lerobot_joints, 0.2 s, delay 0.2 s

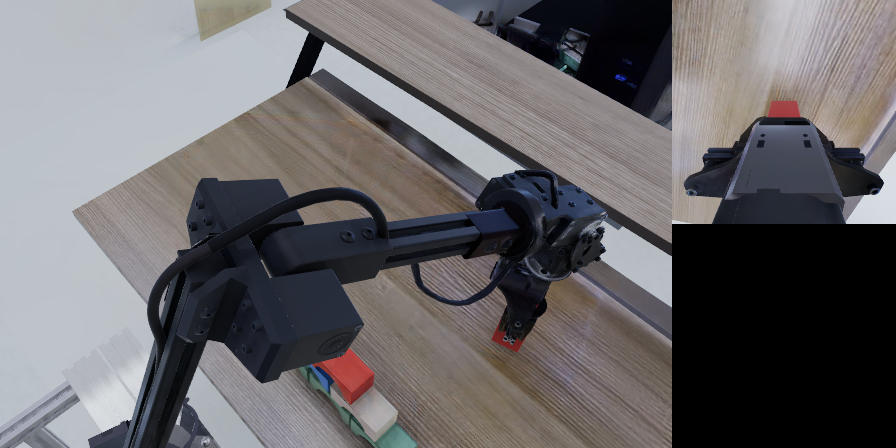R joints -18 25 -1 0 67 -123, 363 -109 81, 0 0 -100, 96 28 0, 28. Camera 38 -180 589, 43 43 -79, 71 -70 0
{"j1.pos": -17.8, "j2.pos": 25.0, "j3.pos": -1.4, "j4.pos": -0.2, "j5.pos": 67.3, "j6.pos": -123.4, "grip.pos": 50}

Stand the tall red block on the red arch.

{"j1.pos": -17.0, "j2.pos": 22.9, "j3.pos": 1.0, "j4.pos": -0.2, "j5.pos": 66.7, "j6.pos": -122.1, "grip.pos": 0}
